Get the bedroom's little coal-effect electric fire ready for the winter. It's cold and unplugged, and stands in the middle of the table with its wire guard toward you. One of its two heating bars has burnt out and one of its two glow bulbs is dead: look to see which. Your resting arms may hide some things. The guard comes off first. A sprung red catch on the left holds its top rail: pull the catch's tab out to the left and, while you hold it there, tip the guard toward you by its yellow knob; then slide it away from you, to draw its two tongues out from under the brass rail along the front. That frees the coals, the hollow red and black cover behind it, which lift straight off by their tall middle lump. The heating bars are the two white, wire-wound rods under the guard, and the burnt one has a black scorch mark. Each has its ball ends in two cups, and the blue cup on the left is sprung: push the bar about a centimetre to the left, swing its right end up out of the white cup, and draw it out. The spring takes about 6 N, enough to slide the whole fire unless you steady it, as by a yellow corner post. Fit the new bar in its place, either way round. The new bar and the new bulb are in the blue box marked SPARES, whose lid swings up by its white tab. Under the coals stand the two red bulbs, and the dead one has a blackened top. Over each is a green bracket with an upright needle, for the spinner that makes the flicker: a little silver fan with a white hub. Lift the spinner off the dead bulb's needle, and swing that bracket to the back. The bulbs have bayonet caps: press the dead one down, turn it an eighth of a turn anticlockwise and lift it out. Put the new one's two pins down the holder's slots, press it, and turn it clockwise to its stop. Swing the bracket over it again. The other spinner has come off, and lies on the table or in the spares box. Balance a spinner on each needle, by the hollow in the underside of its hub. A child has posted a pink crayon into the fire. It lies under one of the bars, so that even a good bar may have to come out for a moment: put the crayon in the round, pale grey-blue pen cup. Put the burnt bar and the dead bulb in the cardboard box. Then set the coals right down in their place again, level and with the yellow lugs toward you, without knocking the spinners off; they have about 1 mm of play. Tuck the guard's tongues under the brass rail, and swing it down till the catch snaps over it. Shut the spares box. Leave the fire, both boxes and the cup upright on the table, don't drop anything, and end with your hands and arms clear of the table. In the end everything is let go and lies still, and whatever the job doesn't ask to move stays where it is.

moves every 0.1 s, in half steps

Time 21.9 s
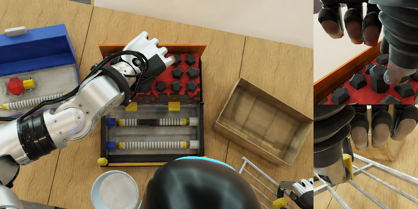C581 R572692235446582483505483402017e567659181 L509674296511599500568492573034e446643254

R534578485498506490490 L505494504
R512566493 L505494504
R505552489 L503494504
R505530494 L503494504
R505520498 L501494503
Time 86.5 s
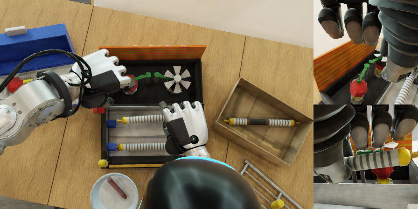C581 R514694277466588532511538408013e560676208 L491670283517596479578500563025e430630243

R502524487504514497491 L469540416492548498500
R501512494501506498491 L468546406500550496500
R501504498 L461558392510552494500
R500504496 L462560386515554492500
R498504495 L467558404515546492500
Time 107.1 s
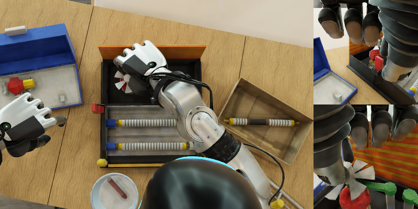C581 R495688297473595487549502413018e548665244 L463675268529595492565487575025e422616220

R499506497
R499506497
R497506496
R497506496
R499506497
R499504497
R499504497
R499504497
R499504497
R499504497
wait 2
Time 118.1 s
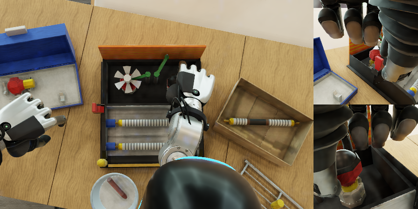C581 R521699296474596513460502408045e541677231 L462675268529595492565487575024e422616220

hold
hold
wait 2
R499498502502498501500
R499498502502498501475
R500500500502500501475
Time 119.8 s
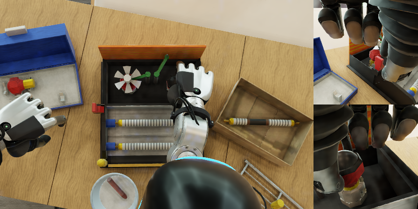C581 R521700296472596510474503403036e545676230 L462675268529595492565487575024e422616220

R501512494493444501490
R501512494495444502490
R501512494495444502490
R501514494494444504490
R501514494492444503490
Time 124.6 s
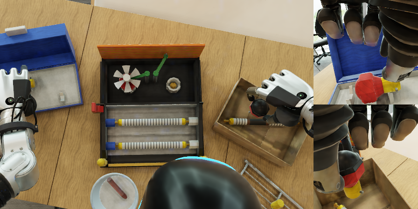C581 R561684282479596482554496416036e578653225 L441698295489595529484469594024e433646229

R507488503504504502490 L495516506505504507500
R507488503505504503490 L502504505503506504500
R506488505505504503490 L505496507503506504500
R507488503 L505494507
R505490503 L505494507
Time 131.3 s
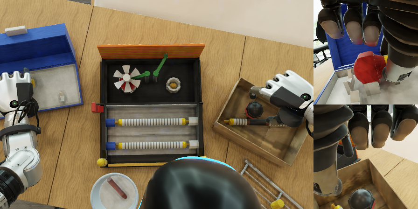C581 R562684282479596484552497415044e578653224 L439705296486593533486465593025e437650230

hold
hold
L501500498498496499500
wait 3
L502500501500498500480
L502500501500500500480
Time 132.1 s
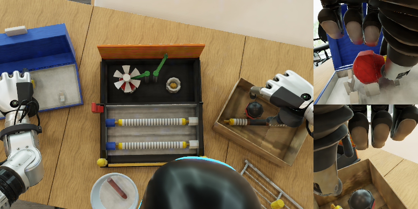C581 R562684282479596484552497415044e578653224 L439705296485593533484465592018e437650230

L501502498500500500492
L499502497498500499493
L499502497498500499493
L499490497
L499478497
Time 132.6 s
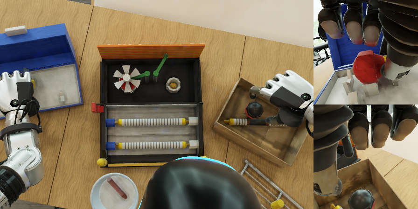C581 R562684282479596484552497415044e578653224 L440705296486594532484466593017e437650230

L501466494501510489490
L497458492503518479490
L503456490505528467490
L512452494506532461490
L514450494506534456490
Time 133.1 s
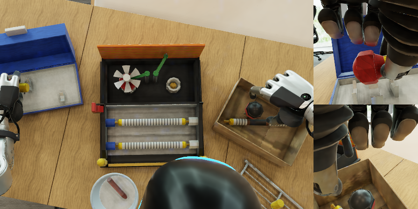C581 R562684282479596484552497415044e578653224 L438697293507594533492468594017e429641225

L514450494507534454490
L510464498506522470490
L504480502503510484490
L498490504
L492494503
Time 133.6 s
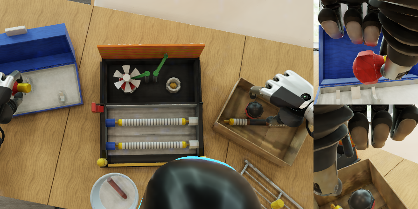C581 R562684282479596484552497415044e578653224 L441692292527591532499467594017e426636224

L492494503
L490496502
L490496502
L492496503
L492494503
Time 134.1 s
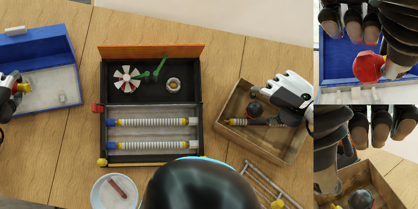C581 R562684282479596484552497415044e578653224 L440692292527591532499467594017e426636224

L492494503
L492494503
L493496501
L493496501
L495496502
L495498502
L496498500
L496498500
L496498500
L496498500
L496498500
L496498500
hold
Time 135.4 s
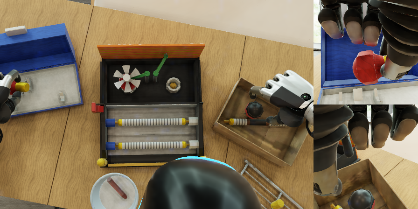C581 R562684282479596484552497415044e578653224 L440691292526591533498466594017e426635224

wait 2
L514492494502514505490
L528484487504528511490
L550476480507546517490
L564474473506556519490
L569474469506560521490
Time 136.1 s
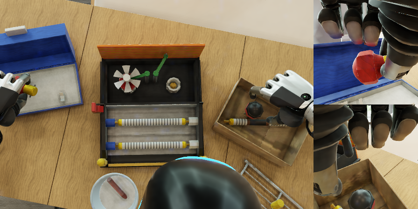C581 R562684282479596484552497415044e578653224 L447686289525592530525464590017e424630225

L569474467506560521490
L569476467505560522490
L567476468505558522490
L561478470505558527490
L559480471504556529490
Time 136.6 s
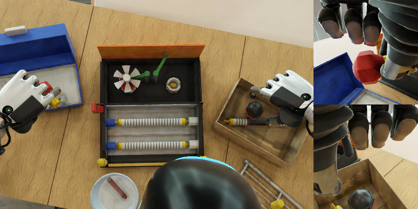C581 R562684282479596484552497415044e578653224 L460680284520595524566469568017e423621229

L555482473503554530490
L553484473503552530490
L550486475506552534490
L547486476507550537490
L545488480506550538490
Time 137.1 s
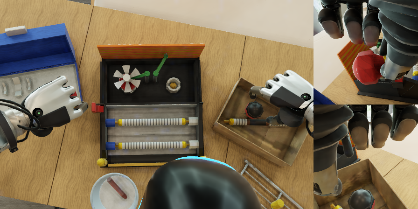C581 R562684282479596484552497415044e578654224 L471676279505597522592487536017e424614235

L544490479506548538490
R467490499489500517500 L544494477508548537490
R434480499481500535500 L543498472511548537490
R405470498473498551500 L547500472513550533490
R402468497471498555500 L549500473514550531490
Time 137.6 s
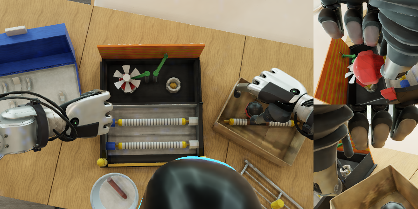C581 R552681282460588474552498415044e576656226 L481673275490594532599510499017e427614241

R402468495469496554500 L554504471516552528490
R403466493470494552500 L555506469518552527490
R403470489468490551500 L559510466521554521490
R403468489470486552500 L559510466522556519490
R404468487470484552500 L562510468523556518490
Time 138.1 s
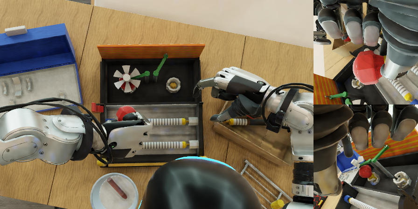C581 R531675280433558454557501418044e571661230 L495673269494586550589528463017e433622250

R407468486471482550500 L564510469523556518490
R419474483478484541500 L548510474517544515490
R431482482482486532500 L531510482514534513490
R449496477491492518500 L513508491507516508490
R459506475496494509500 L508504497505508503490
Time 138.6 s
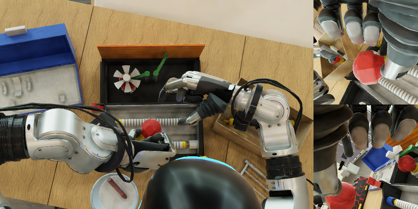C581 R516671277426533442563504422044e565666232 L503675265502581559574539445017e441627258

R476506482 L504500500
R486502491 L506498501
R491500496 L507498499
R494502495 L507498499
R494500495 L507498499
R494500495 L507498499
R494500495 L507498499
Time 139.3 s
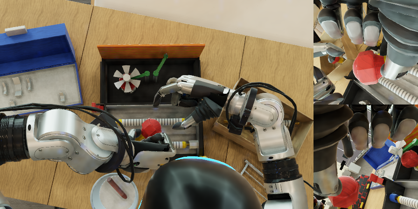C581 R514671276426533441563505423044e565667231 L503675265501580560574539445017e441627258

R494500495 L504498500
R494502495 L504498500
R495502497 L504498500
R495502497 L504498500
R496502498 L504498500
R496500498 L504498500
R496500498 L504498500
R496500498 L504498500
R496500498 L504498500
R496500498 L504498500
R496500498 L504498500
R496500498
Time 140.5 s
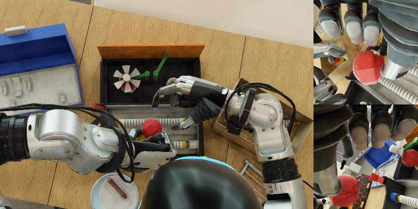C581 R514672276426533441564505423044e565667231 L503675265502580560573540445017e441627258

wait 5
R492502494
R485506486
R480510481
R480514481
R480514481
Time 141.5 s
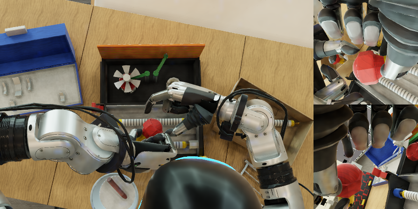C581 R510673273426533441564506423044e564668229 L504675265502580560573540445017e441627258

R480514481
R486510487
R494506495
R499504497
hold
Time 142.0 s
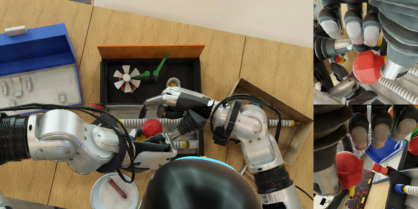C581 R508674271426533441564506423044e564669227 L504675265502580560573540445017e441627258

hold
hold
hold
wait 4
R502500501502504501500
R504502502504506502500
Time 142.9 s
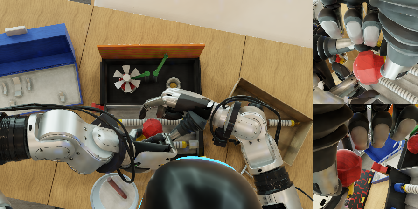C581 R508675270426533442563505423044e564669227 L504675265502580560573540445017e441627258

R504500502504506502472
R501498503504504502472
R502498501502502501488
R501498503502500501488
R501498503502500501488
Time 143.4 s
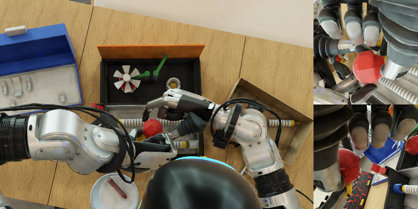C581 R508675270425533443562506422034e565670226 L504675265502580560573540445017e441627258

hold
hold
hold
hold
L500500500500500500516
L500500500500500500516
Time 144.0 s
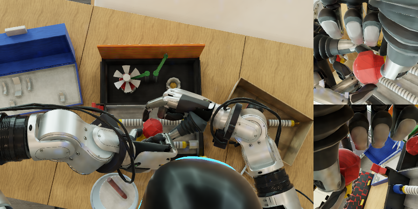C581 R508675271425533443562507422034e564670226 L504675265502580560573540445020e441627258

L500500500500500500510
hold
hold
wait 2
L499484488
L499470475
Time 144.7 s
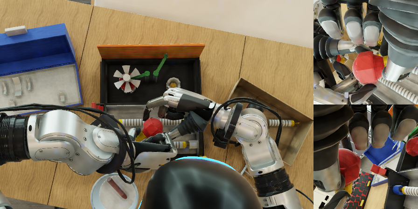C581 R508675271424533443562507422034e564670226 L504673265502579561573540445025e441627258

L498456463
L500454460
L498470472
L499486484
L497498496
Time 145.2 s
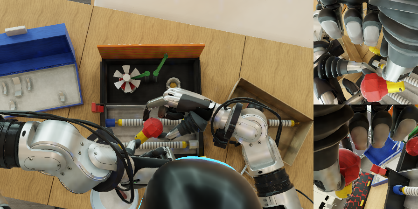C581 R508675271424533443562507422034e565669226 L504667259503579561573540445025e440623259

hold
hold
hold
R505500507513500482490 L490498497487492500500
R512502517527500467490 L483494494476484499500
R518504522537500456490 L477492489462476495496
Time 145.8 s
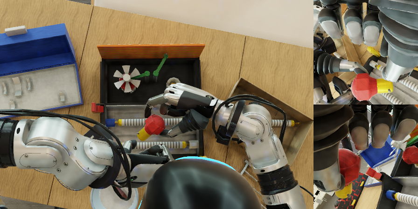C581 R509674273429547447563508423034e566668228 L502666259500584554576535446025e439621257

R518510522538500454490 L477490484454472493500
R520510523537500451490 L473488487453470493500
R518510527537500451490 L475488488453470493500
R521514530537500451490 L471492490453468493500
R522518533537500451490 L470494492453466491500
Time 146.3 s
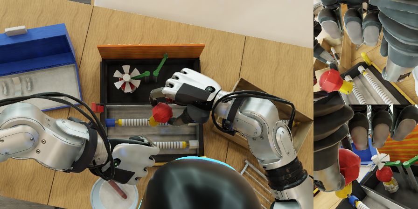C581 R513675279452581466567508426034e568663232 L495665256494597522589515457025e433615251

R526526544538500449490 L467500499455464492500
R526530552538500449490 L466504506459462493500
R530548577537500451490 L463510511461460494500
R532562594534498452490 L457514515460460496500
R530570579525500461490 L456516517462458497500
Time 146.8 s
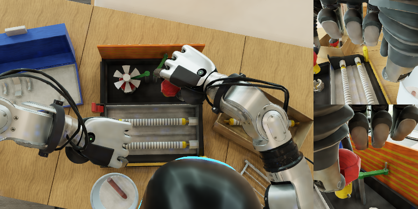C581 R517682293484598492571506430034e565660239 L487667258496600491598502482025e430612246

R526572552514500471490 L454520518462456497500
R517562524507502486490 L462516515468464498500
R511552514503502493490 L471512510474474499500
R507530508 L486506502485486499500
R505516504 L495502497492494498500
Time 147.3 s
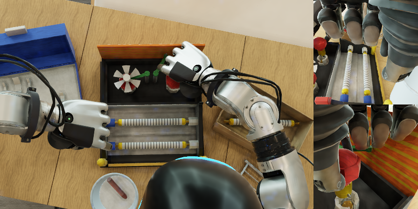C581 R520693298493600497572503430034e562660241 L481669262500597474600501502025e429613245

R504504502
R502502501
hold
R502502501
hold
R504502502
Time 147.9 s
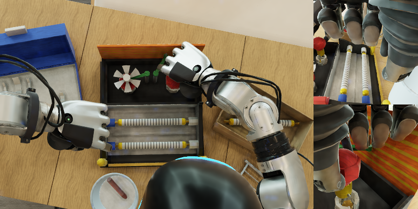C581 R520693298494600497572503430034e562660241 L481669261501596473600500502025e429613245

hold
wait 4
R503504504500500500490
R505508504
R507512503500498500490
R507514503
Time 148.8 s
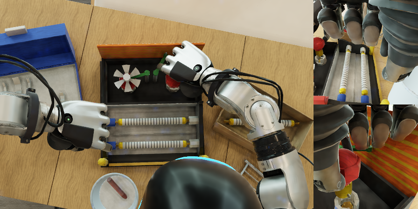C581 R520693298491600499573505431034e562660241 L481669261501596472600500502025e429613245

R506512501
R507512499
R506512496
R505512498
R505510498
R506512496495500496490
R506510496495500496490
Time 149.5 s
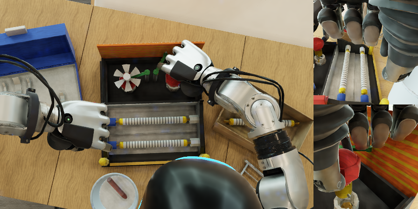C581 R520693299491600499573506432034e562660242 L481669261501596472600500502025e429613245

R506510496495500496490
R506510496
R506510496
R506510496
R505510498
R505510498
R505512498495502496490
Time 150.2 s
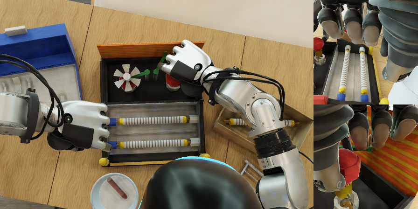C581 R520693299491600499573506432034e562659242 L481669261501596472600500502025e429613245

R507514499495502496490
R509516500494500495490
R509518500494500495490
R508518497494500495490
R509516495494502495490
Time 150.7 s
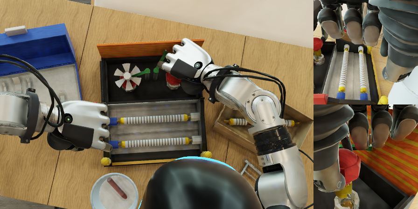C581 R520693300491600499574506433034e561659243 L481669261501596472600500502025e429613245

R507514495495502493490
R507514495495502496490
R507514495494502495490
R507514495495502496490
R507514495495502496490
R507514495495502496490
R507514495495502496490
R507514495495502496490
R507514495495502496490
R507514495495502496490
R507514495495502496490
R507514495495502496490
R507514495495502496490
R507514495495502496490
R507514495495502496490
R507514495495502496490
R509516495494500495490
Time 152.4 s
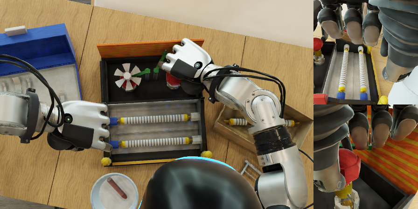C581 R520694300492600498574505433034e561659243 L481669261501596472600500502025e429613245

R511518496494498495490
R511520496492498494490
R510520498492498494490
R511520496494498495490
R510518494494500495490
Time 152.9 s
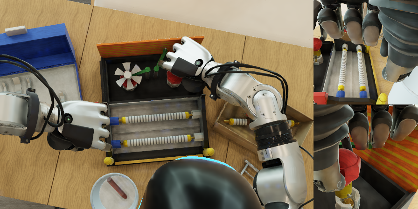C581 R521695300493600497576503435034e560657245 L481669261501596472600500502025e429613245

R508518493494500495490
R504510495
R504510495
R504510495
R504510495
R504510495
R504508497
R504508497
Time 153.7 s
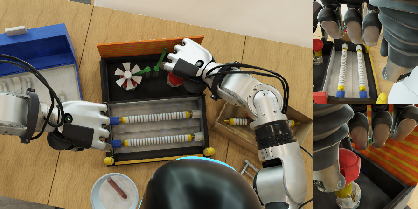C581 R521695300493600496576502435034e560657245 L481669261501596472600500502025e429613245

R504508495
R504508497
R504508497
R503508499
R501504503499498497490
R500502504501498498490
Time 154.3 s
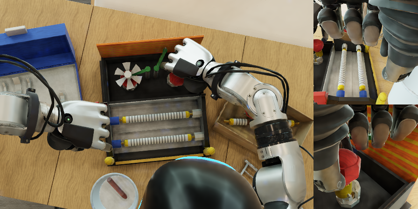C581 R522696300495600495576501435034e560657245 L481669261501596472600500502025e429613245

R497498507504496502490
R496496505
R498498504
R496496503
R496498503
R496498503
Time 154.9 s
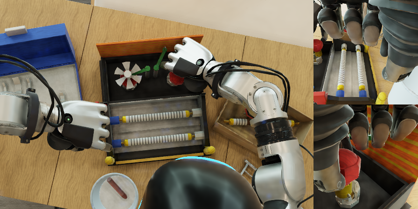C581 R522696300494600495577501436034e559657246 L481669261501596472600500502025e429613245

R496498503
R496498503
R496498503
R496498503
R496498503
R496498503
R496498503
R496498503
R498492504
R499488502
R499484502
R496482503
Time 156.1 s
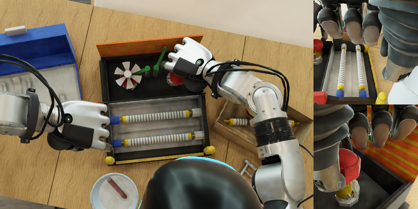C581 R522696300496600495577500436034e559656246 L481669261501596472600500502025e429613245

R494484504
R489484508504496506490
R488486512505496507490
R488490512508494506490
R490490511506496505490
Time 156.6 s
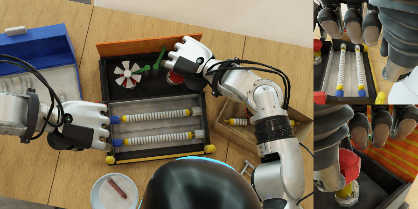C581 R522696301495600496577501436034e559656247 L481669261501596472600500502025e429613245

R492488507505498504490
R493488505
R491488505
R492488503
R492488503
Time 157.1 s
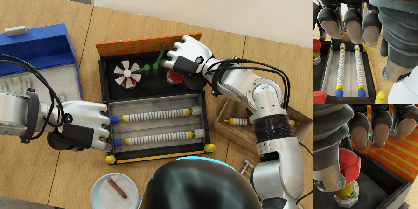C581 R522696302495600496577501437034e558656247 L481669261501596472600500502025e429613245

R491488505505498504490
R492488503505498504490
R492488503503498504490
R492486503
R492488503
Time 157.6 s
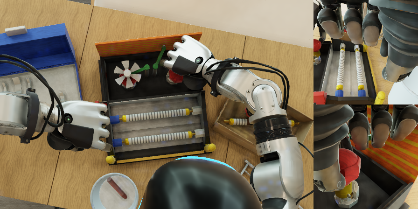C581 R521696302495600496577501437034e558656247 L481669261501596472600500502025e429613245

R492488503503498504490
R492488503503498504490
R494488504503498504490
R492488503503498504490
R492488503503498504490
R494488504505498504490
R492488503503498504490
R492484503503498504490
R494480504503498504490
R494476504504498506490
R492474503504496506490
R490476506505496507490
R488482507505496507490
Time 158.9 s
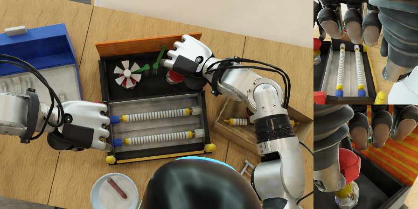C581 R521695302495600496578501437034e559655247 L481669261501596472600500502025e429613245

R487486509507496508490
R488488510508494506490
R489488508506494505490
R490490506505496504490
R491488505505498504490
